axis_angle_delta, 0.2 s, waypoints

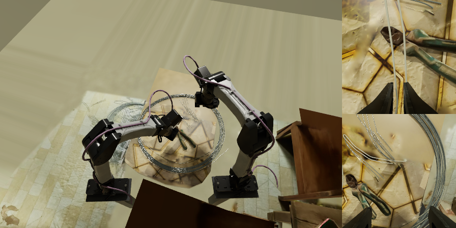R 343 -174 216, 23 -2 -97, -6 -100 1, 54. L 263 0 85, 35 -20 -91, -58 -81 -4, 10. Camera -178 -7 983, 53 0 -85, -2 -100 -2

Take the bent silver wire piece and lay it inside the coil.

right position: 0.5 2.2 -1.4; rotation: -0.37 0.70 -0.61 4.0; gripper: 4.7
left position: 0.3 -1.8 0.7; rotation: -0.30 -0.61 0.74 8.6; gripper: 0.0
